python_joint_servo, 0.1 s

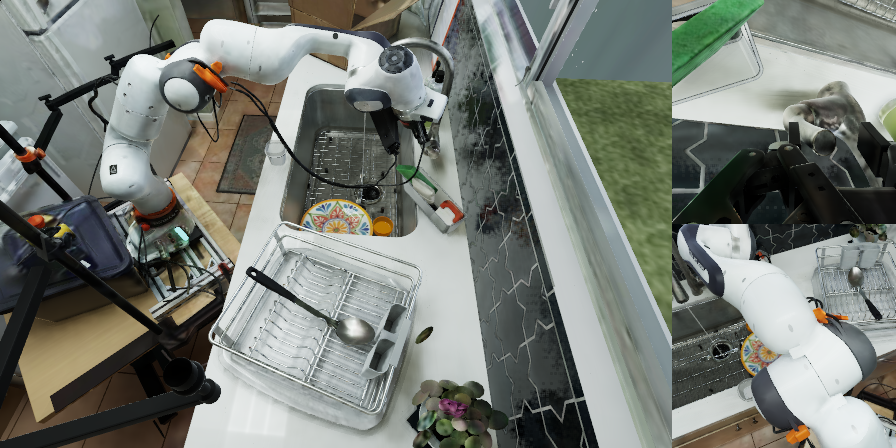R joints -24 35 -17 -73 33 127 -26, 435 694 145, 0 47 -88, -90 39 21, 48. Camera 889 0 849, -44 36 -82, 64 77 -1
arm.servo_j([-0.423, 0.610, -0.290, -1.281, 0.574, 2.217, -0.451])
arm.gripper.move(0.048)

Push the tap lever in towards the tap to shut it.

arm.servo_j([-0.404, 0.596, -0.292, -1.300, 0.564, 2.229, -0.435])
